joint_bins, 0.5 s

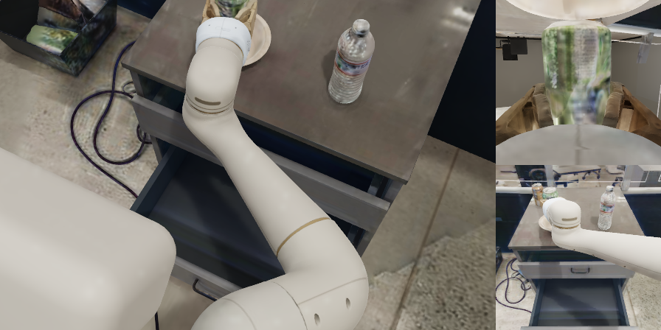R joints -12 25 67 85 -101 37 -97, 709 85 141, 93 29 -21, -30 95 0, 65. Camera 43 -254 917, 42 19 -89, 42 -91 0

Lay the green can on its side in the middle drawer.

127 110 134 132 163 147 128 83
